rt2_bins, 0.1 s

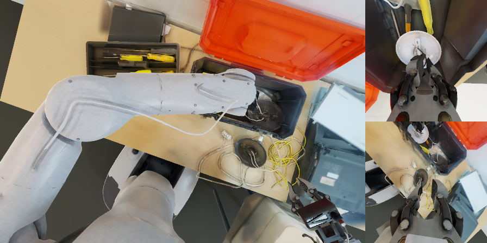R 349 -290 302, 39 55 -74, 88 -45 14, 21. L 460 4 109, 0 -1 -100, -95 -30 0, 1. Camera 373 93 770, -9 -4 -100, 53 -85 -1

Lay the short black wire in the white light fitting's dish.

0 128 128 128 128 128 128 211 128 128 125 128 128 128 255
